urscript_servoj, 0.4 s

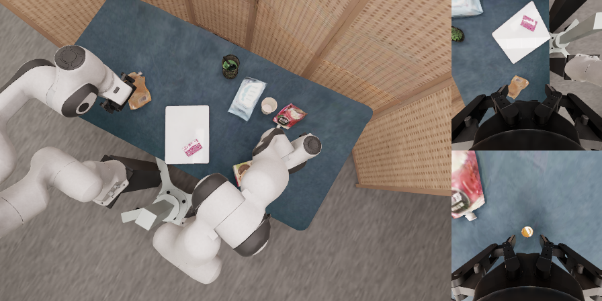R joints -3 28 -14 -124 13 149 -47, 532 -420 35, -2 1 -100, -41 -91 0, 56. L joints -1 -40 0 -153 1 112 44, 333 248 314, 0 2 -100, -100 1 0, 85. Camera 293 -221 1186, 8 5 -99, 53 -85 0
servoj([-0.0472, 0.4854, -0.2489, -2.1562, 0.2244, 2.5968, -0.8267]) # right
rq_move(86) # right
servoj([-0.0183, -0.7067, 0.0029, -2.6632, 0.0180, 1.9611, 0.7655]) # left
rq_move(0) # left

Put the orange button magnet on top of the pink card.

servoj([-0.0592, 0.5439, -0.2325, -2.1323, 0.2458, 2.6508, -0.8415]) # right
rq_move(88) # right
